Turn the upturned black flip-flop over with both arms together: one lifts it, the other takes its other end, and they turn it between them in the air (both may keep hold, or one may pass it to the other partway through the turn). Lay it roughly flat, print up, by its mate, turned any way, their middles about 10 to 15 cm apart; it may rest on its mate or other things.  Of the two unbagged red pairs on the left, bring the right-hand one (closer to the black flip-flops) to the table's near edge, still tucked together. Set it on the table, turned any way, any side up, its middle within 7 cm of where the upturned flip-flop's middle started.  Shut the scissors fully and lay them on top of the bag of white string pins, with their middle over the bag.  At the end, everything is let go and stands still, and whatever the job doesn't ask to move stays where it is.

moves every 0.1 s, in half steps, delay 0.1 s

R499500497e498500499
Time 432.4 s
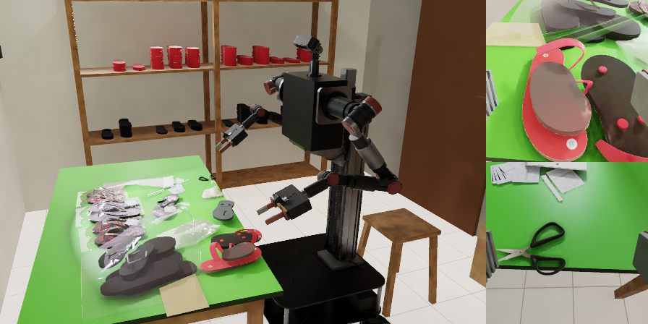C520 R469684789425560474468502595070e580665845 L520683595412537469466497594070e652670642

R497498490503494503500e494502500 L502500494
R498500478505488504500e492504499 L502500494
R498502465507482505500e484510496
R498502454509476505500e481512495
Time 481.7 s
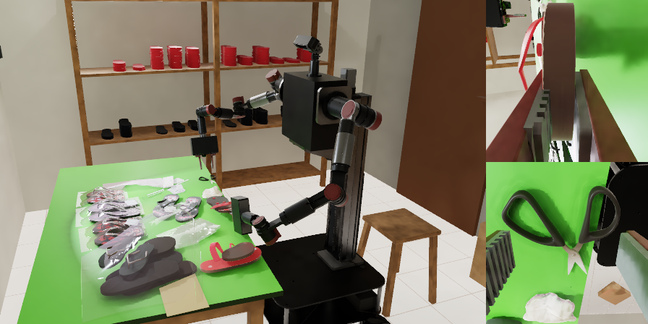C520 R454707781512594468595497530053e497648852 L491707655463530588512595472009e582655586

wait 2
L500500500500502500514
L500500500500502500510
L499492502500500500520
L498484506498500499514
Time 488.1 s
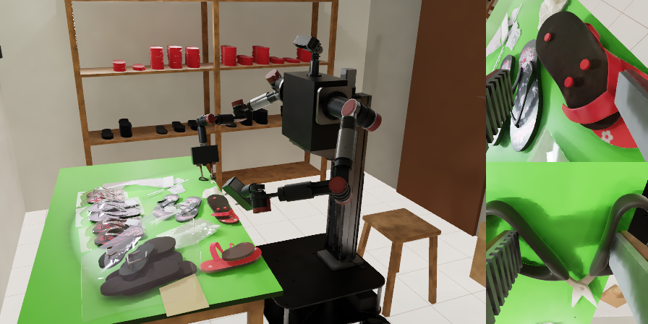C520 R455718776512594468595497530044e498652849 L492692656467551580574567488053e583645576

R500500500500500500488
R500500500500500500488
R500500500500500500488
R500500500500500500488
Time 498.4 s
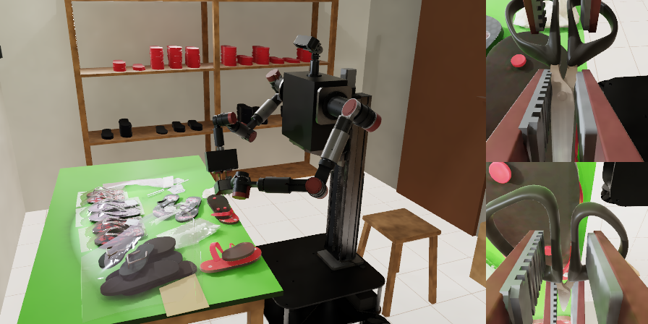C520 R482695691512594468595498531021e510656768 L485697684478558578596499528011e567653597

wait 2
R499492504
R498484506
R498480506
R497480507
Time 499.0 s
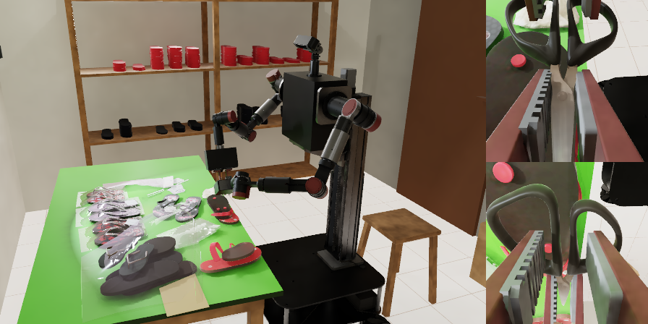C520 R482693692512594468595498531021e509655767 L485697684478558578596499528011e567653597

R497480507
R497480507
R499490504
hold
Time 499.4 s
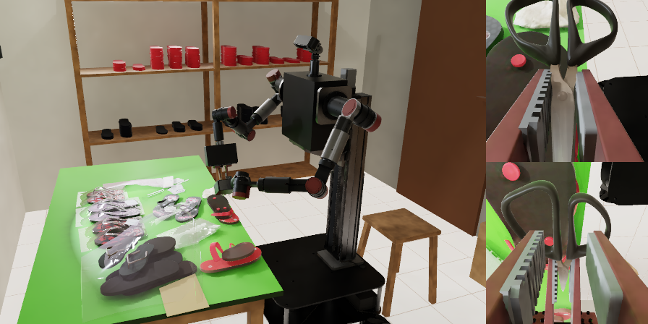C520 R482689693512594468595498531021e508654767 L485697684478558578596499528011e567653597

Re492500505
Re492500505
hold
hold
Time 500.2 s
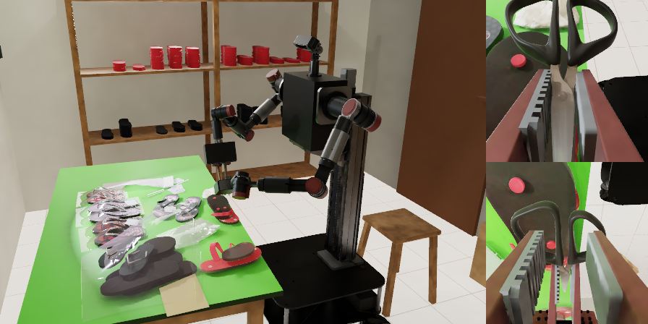C520 R479688701513593466596497528021e507658775 L485697684478558578596499528011e567653597

R481502636497512497500e497546599
R486502646500514500500e501544605
R496504637503512503500e506536598
R502504614504508506500e509526580
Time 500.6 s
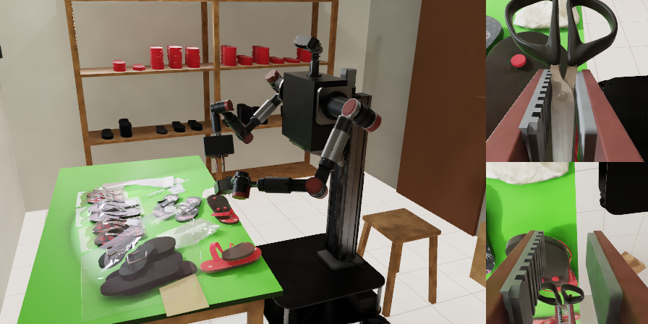C520 R476688730510593464598497519021e506665792 L485697684478558578596499528011e567653597

R503502572503504503500e506514551
R502502529e501504520
R500502504
hold
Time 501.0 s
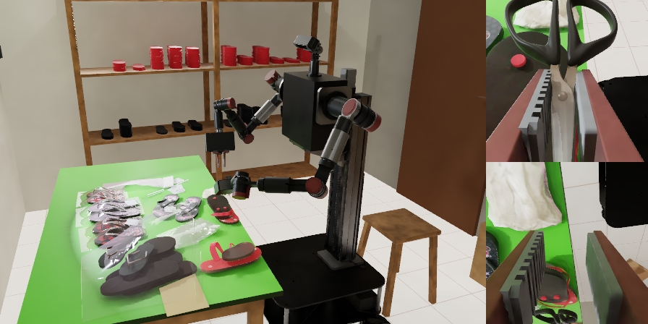C520 R476689739508593465598498517021e507668801 L485697684478558578596499528011e567654597

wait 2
L490500492500498500500e501502503
L464500465497488503500e502506507
L435502429492476504500e505510510
L416506398491466501500e504514517
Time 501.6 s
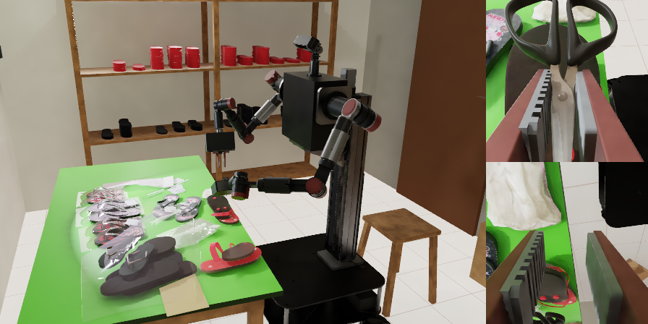C520 R476689739508593465598498517021e507668801 L477697675470560574593502536011e568655598

L417516375492460499500e508516520
L428526362491456496500e509518522
L447536363493456491500e508518524
L468540379495462490500e506516524
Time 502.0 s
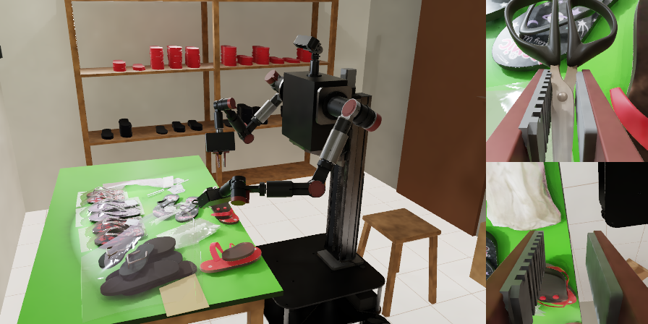C520 R477689739508593465598498517021e507668801 L461702647450565557577503564011e569658602

L484536405497470490500e506512517
L496524443498482493500e504508512
L500510478501492496500e502504505
hold
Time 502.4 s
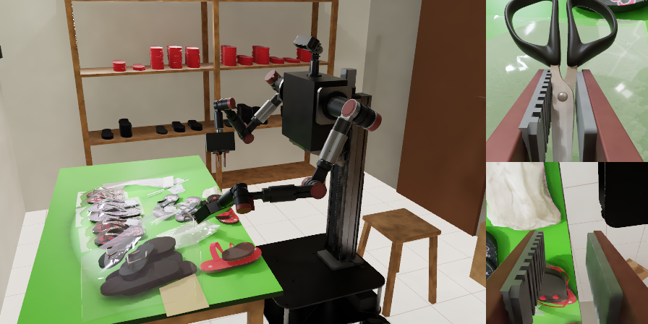C520 R477689739508593465598498517021e507668801 L459707633446568549567500574011e570660605

hold
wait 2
L500508500
L500514500
L500518500
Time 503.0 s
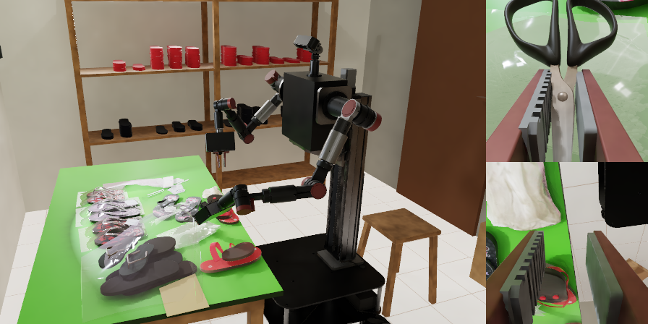C520 R477689739508593465598498517021e507668801 L459708633446569549567499575011e570660606

L500518500
L500510500500500500514
L500502500500500500508
hold
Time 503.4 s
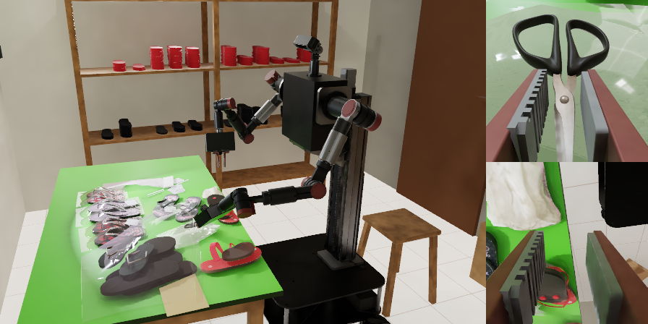C520 R477689739508593465598498517021e507668801 L459711633446569549567499575022e570660606

hold
hold
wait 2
L503492499
L503482499
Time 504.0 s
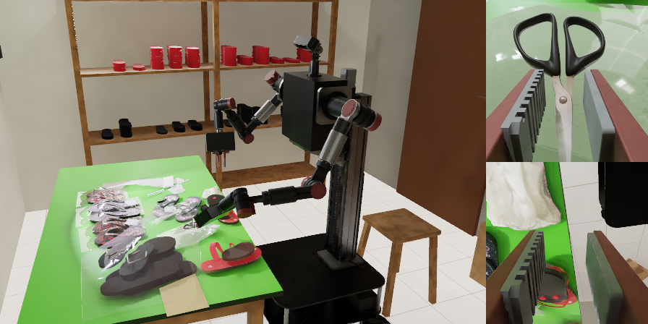C520 R477689739508593465598498517021e507668801 L459710633446568549567499575020e570660606

L504476495
L507474494
L503484497
L507486494497500501505
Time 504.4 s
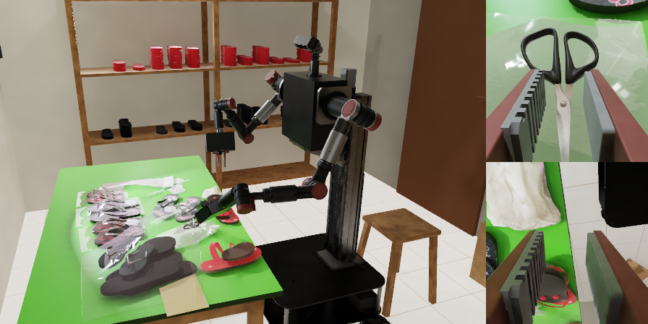C520 R477689739508593465598498517021e507668801 L460706633446568549566499575020e571660605

L510478491500500500505
L509486493
L507486492500500500505
L510478491500500500505
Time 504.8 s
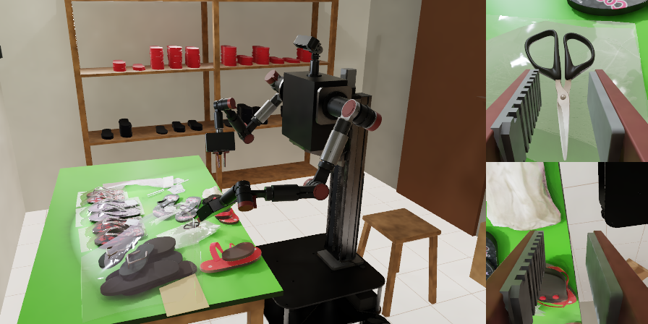C520 R477689739508593465598498517021e507668801 L462702631446568549567499575027e572660603

L507484494
L509486493
L512480492
L507486492
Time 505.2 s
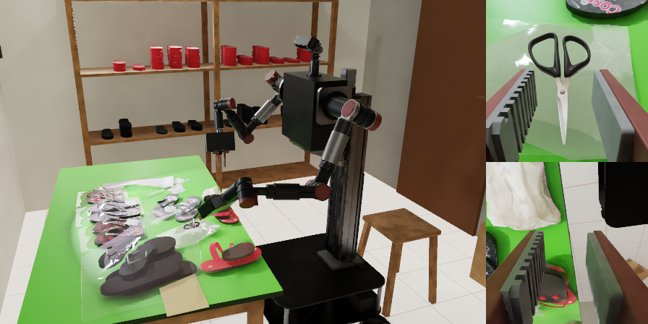C520 R477689739508593465598498517021e507668801 L464698630446568549567499574029e573660601

L507486494500500500506
L509484493500500500506
L505490493
L501498498
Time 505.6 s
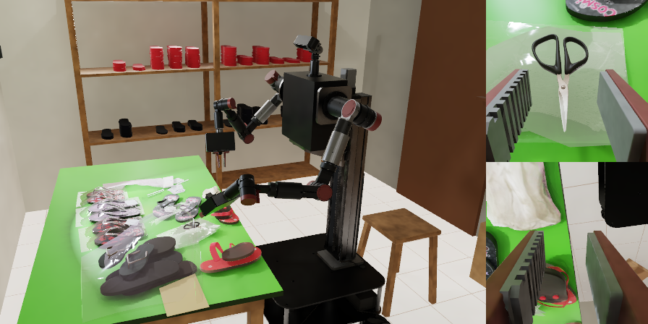C520 R477689739508593465598498517021e507668801 L465696629446568549567499574035e574660600

hold
hold
hold
hold
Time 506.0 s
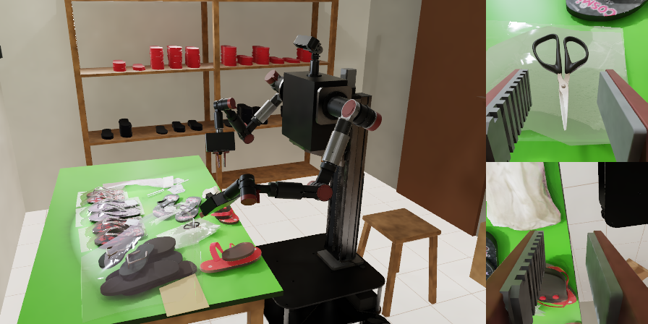C520 R477689739508593465598498517021e507668801 L465696629446568549567499574035e574660600

hold
hold
hold
hold
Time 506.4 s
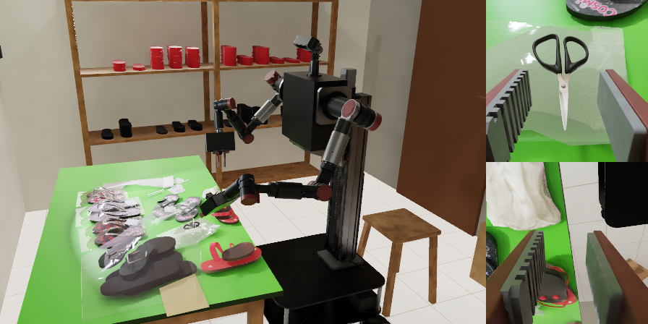C520 R477689739508593465598498517021e507668801 L465696629446568549567499574035e574660600

hold
hold
hold
hold
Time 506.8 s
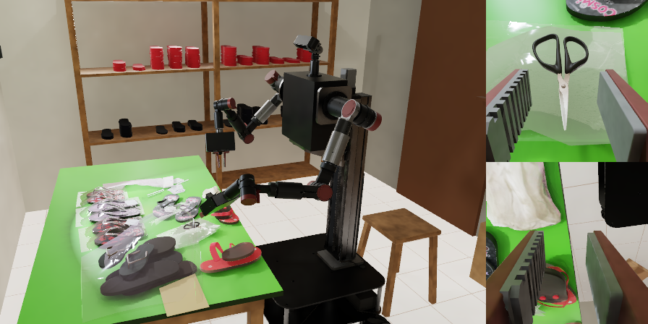C520 R477689739508593465598498517021e507668801 L465696629446568549567499574035e574660600

done
